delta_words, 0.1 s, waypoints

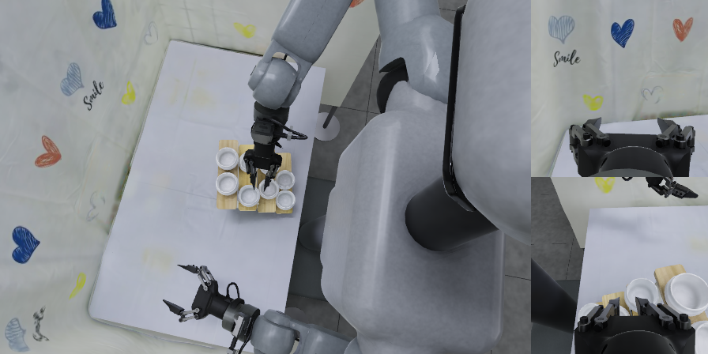R -18 818 136, -10 83 -55, -98 0 18, 26. L -235 815 -106, -90 30 33, 35 2 94, 89. Camera 1029, 0 98 20, 100 0 0

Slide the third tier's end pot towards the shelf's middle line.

R up 1 near 2 ccw 1 open 1
